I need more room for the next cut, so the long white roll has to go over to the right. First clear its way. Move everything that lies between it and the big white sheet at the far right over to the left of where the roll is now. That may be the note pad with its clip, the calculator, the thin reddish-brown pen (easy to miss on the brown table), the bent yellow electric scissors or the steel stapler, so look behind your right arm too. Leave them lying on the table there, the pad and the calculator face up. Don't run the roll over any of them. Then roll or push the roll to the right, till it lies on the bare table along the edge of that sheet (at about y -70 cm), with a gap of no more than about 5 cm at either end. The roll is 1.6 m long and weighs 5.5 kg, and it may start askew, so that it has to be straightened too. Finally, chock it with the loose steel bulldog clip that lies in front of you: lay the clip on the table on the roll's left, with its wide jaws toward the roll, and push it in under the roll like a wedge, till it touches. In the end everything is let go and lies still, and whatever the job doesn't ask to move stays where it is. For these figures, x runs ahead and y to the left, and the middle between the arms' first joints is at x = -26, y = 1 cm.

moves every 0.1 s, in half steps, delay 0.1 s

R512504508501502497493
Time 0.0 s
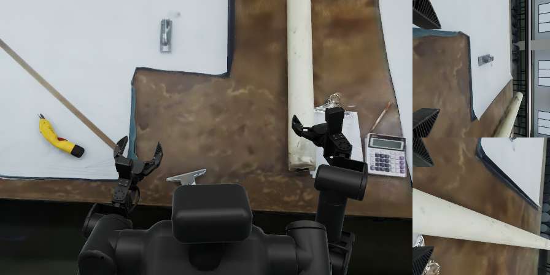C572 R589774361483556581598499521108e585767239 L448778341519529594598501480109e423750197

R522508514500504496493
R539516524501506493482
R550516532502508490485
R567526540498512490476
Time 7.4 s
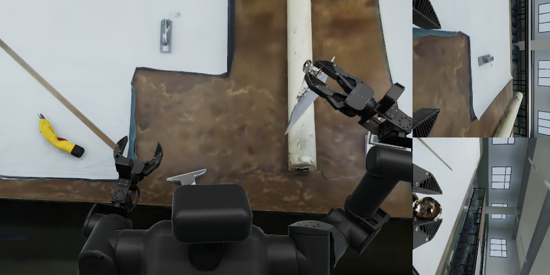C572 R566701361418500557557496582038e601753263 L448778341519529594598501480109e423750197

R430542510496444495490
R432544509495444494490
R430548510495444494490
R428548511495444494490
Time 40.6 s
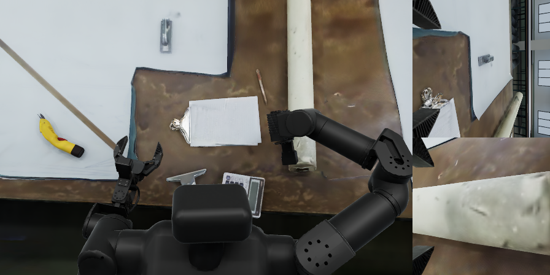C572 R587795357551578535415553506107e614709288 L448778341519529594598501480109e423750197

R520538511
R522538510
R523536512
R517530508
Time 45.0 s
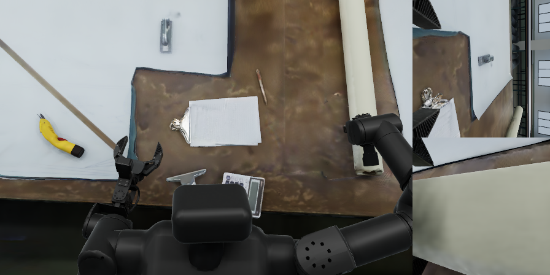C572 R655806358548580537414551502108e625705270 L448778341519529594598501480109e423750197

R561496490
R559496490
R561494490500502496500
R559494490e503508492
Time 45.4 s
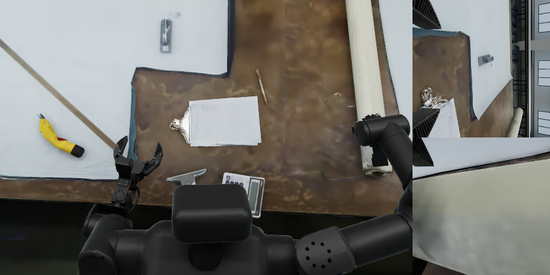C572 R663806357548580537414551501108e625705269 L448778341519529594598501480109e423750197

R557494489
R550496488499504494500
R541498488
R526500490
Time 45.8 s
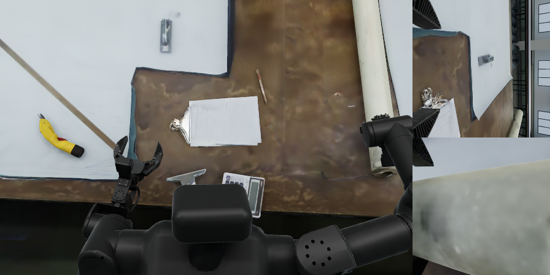C572 R670805357549579537415552502108e625705269 L448778341519529594598501480109e423750197

R516500493
R510500493
R508500494
R508500494
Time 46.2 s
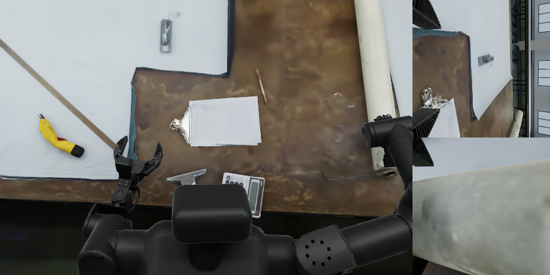C572 R671805357549579537415552502108e625706269 L448778341519529594598501480109e423750197

R510500493
R508500494
R508500494
R513500494
R519500493
R526500495
R532498494
R541496492
R544494491
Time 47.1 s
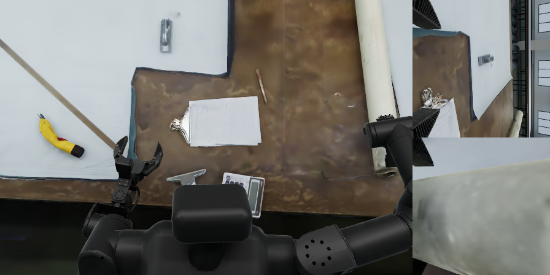C572 R673806357548580537414551501108e625706269 L448778341519529594598501480109e423750197

R540494491
R532498492
R518500496
R506500499
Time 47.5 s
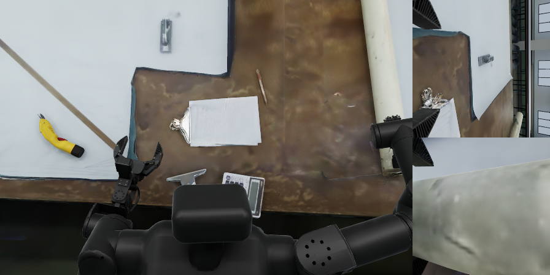C572 R679805355550578536415553503108e625706269 L448778341519529594598501480109e423750197

R498500501
hold
R490500502
R481502502
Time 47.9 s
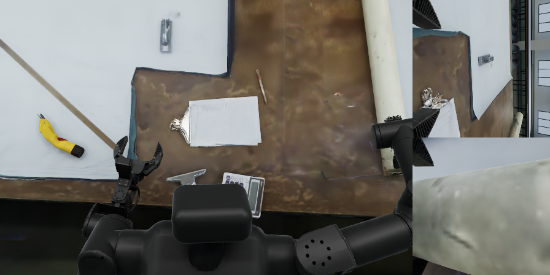C572 R679805355551578536416554503108e625706269 L448778341519529594598501480109e423750197

R483500501501500502460
R487498506501500502460
R494496505501500502460
R497492508501500502460
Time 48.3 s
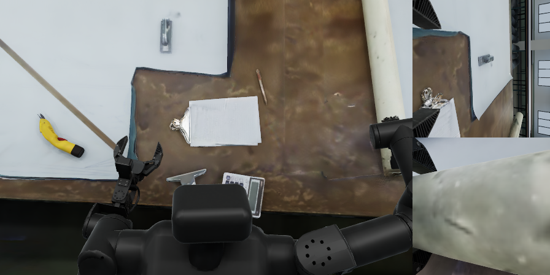C572 R677805355551579536415553503093e625706269 L448778341519529594598501480109e423750197

R497490508501500502460
R497488508502500499460
R500486509
R501486511
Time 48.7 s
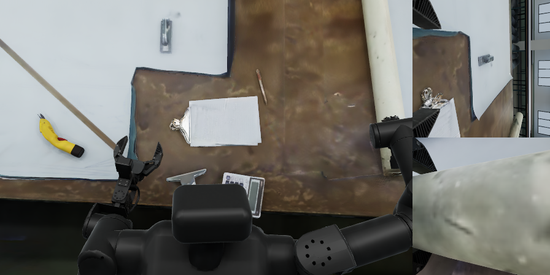C572 R677805355550579535415553503093e625706269 L448778341519529594598501480109e423750197

R502482510
R503480512
R496478511
R490476511
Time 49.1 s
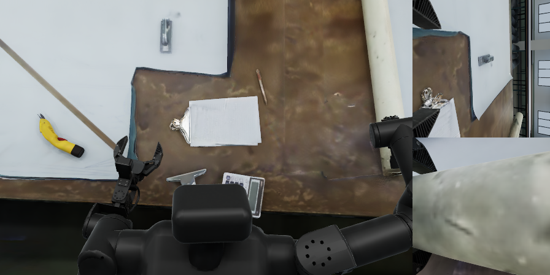C572 R676805355550579535415553502093e625705269 L448778341519529594598501480109e423750197

R485480511
R488486512502502499490
R494492511
R501496513
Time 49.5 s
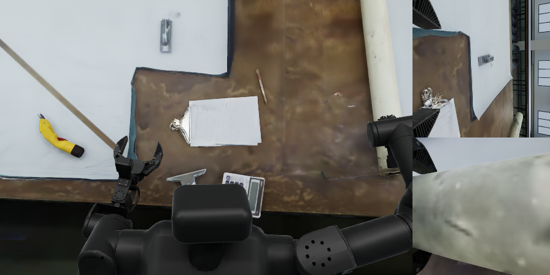C572 R673805355549580534414552503093e625705269 L448778341519529594598501480109e423750197

R505496511503500497515
R505496511504500498515
R503496512504500498513
R497498508503500501507
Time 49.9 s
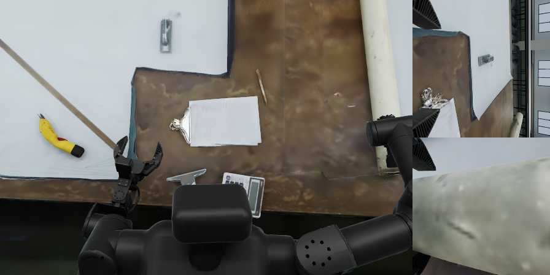C572 R675804355551579535415553504106e625706270 L448778341519529594598501480109e423750197

R493500508
R492500506
R494500505
R492502506
R494502505
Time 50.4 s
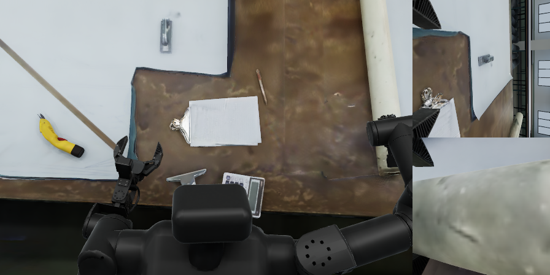C572 R675804356551578535415553504108e625706270 L448778341519529594598501480109e423750197

R495500502
hold
hold
hold
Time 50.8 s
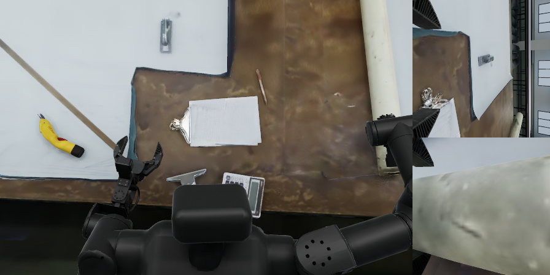C572 R674804356550579536415553504108e625705269 L448778341519529594598501480109e423750197

hold
R493486494
R483474488
R472452482
R462438475
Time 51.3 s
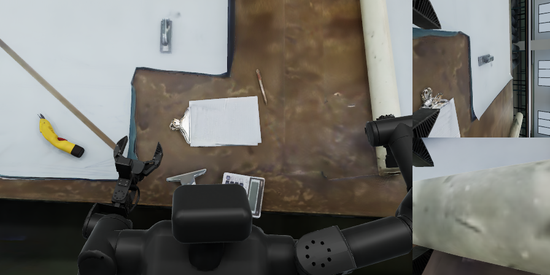C572 R671800353551579535415553504108e627703265 L448778341519529594598501480109e423750197

R449416471
R439402464
R426400463
R417406463502498504500
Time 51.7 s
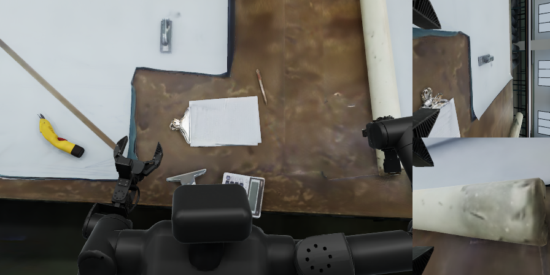C572 R659783345551579534415553504108e630698256 L448778341519529594598501480109e423750197

R394434465498496510490
R378456470497494512490
R368478470496494515484
R367486469497494517488
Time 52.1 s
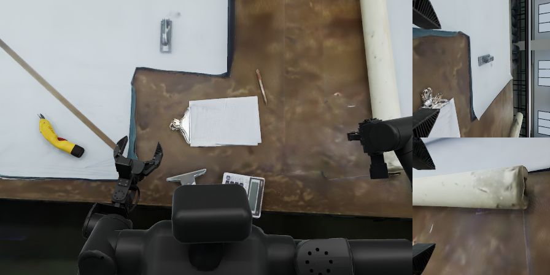C572 R634774338542584533411545500098e631696251 L448778341519529594598501480109e423750197

R367492469495494518486
R367496469494494516491
R365502469495492513490
R362508467495490513494
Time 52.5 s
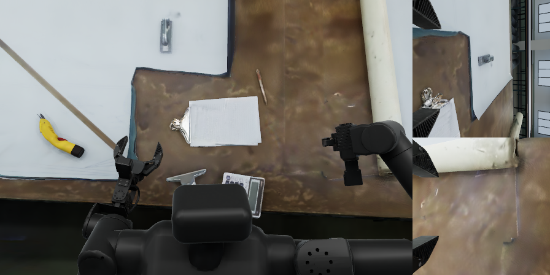C572 R607772332531590532406534496084e631696253 L448778341519529594598501480109e423750197

R362516462492490512494
R362520462492490512500
R362524462493490510500e487530552
R363526461493490510500e480540562
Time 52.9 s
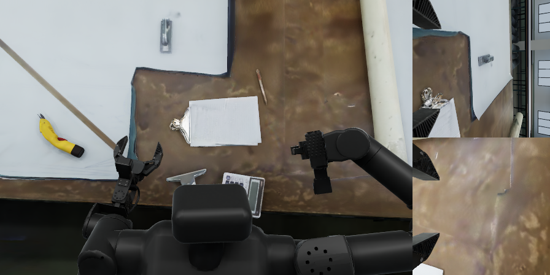C572 R580775325523593530404527490078e628699261 L448778341519529594598501480109e423750197

R357532458492488512500
R360530459493488510500
R359528461493488510500
R358528459492488510500
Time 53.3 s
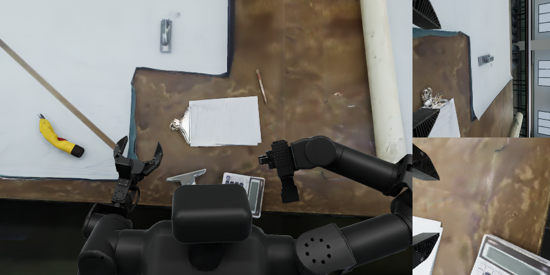C572 R552780318514595528403519483078e621707275 L448778341519529594598501480109e423750197

R360528459493490510500
R360528459493490510500
R359528457493488510500
R361526460493488510500
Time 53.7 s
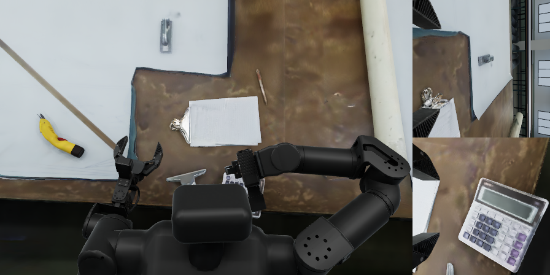C572 R524785311505597525403511476078e606716292 L448778341519529594598501480109e423750197

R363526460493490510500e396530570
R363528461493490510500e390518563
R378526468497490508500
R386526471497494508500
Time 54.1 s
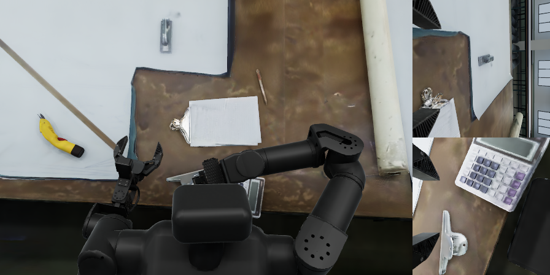C572 R498790305497598522405504470078e587723303 L448778341519529594598501480109e423750197

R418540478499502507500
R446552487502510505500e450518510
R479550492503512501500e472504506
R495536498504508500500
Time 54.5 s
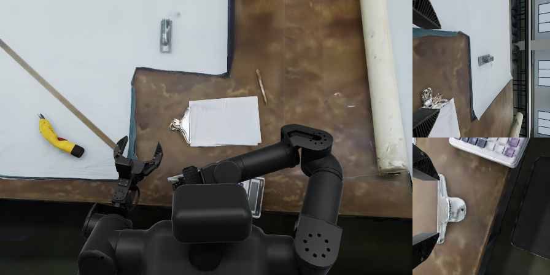C572 R485798302494597523403500475078e576728306 L448778341519529594598501480109e423750197

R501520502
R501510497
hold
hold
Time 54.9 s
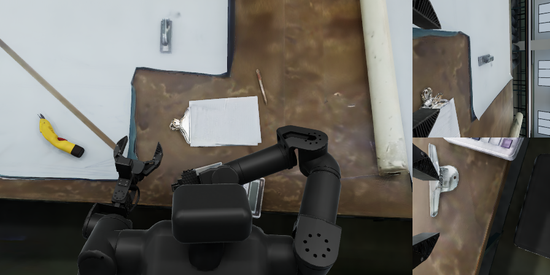C572 R485800302494597524403500477078e574728306 L448778341519529594598501480109e423750197

hold
R511498504
R521492508
R540490515500498500500
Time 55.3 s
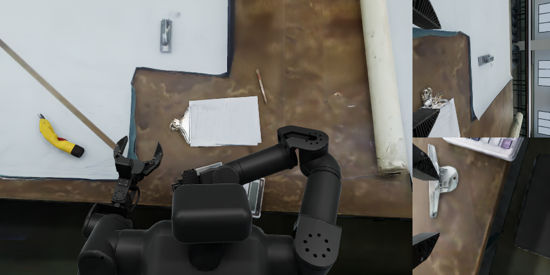C572 R487800302494597524403500477078e577727306 L448778341519529594598501480109e423750197

R547490520e547460501
R550498523502498499500e547458498
R548502522502496499500
R537506514
